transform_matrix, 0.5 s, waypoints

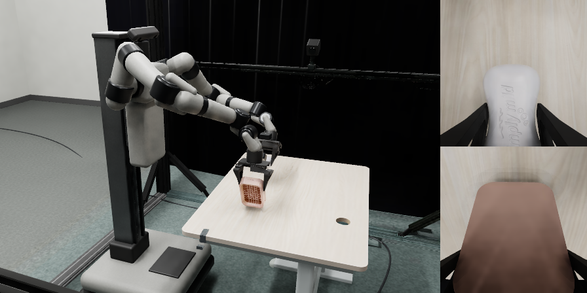R 485 -138 102, -1 -13 -99, 100 -1 -1, 86. L 470 128 88, 0 -57 -82, -100 0 1, 46. Camera 817 -1391 724, -32 88 -34, 94 34 0
right matrix: 0.008 1.000 -0.010 0.485 0.991 -0.009 -0.130 -0.138 -0.130 -0.008 -0.991 0.102; gripper: 0.086
left matrix: 0.005 -1.000 -0.003 0.470 -0.823 -0.003 -0.569 0.128 0.569 0.005 -0.823 0.088; gripper: 0.046

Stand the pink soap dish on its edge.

right matrix: -0.003 1.000 0.001 0.488 0.918 0.003 -0.398 -0.128 -0.398 0.000 -0.918 0.100; gripper: 0.079
left matrix: 0.006 -1.000 -0.003 0.470 -0.822 -0.003 -0.569 0.128 0.569 0.006 -0.822 0.088; gripper: 0.035
